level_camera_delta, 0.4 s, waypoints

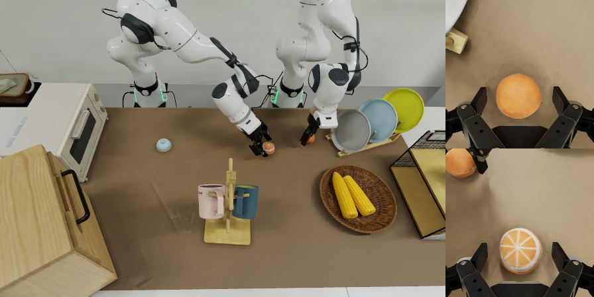R 214 870 635, 62 76 -17, -28 1 -96, 87. L 399 876 694, 0 100 1, -65 1 -76, 88. Camera 892, 2 81 59, 100 -2 0

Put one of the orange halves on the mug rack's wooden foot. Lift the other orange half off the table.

R500500500 L499499502499500500500
